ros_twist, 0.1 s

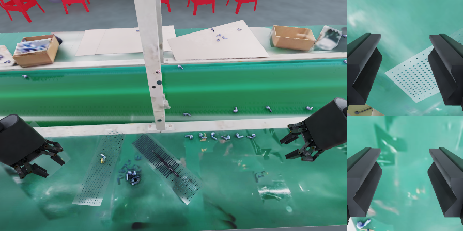R 545 -408 102, 4 16 -99, -100 0 -4, 39. L 479 332 102, -6 -6 -100, 73 -68 0, 38. Base. Camera 308 -45 613, 58 1 -81, 1 -100 -1

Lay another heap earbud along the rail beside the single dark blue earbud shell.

right_twist: {linear: {x: -0.200, y: -0.053, z: -0.005}, angular: {x: -0.19, y: 0.09, z: 0.41}}
right_gripper: {position: 0.040}
left_twist: {linear: {x: 0.000, y: 0.000, z: 0.000}, angular: {x: 0.00, y: 0.00, z: 0.00}}
left_gripper: {position: 0.040}
cmd_vel: {linear: {x: 0.000, y: 0.000}, angular: {z: 0.00}}
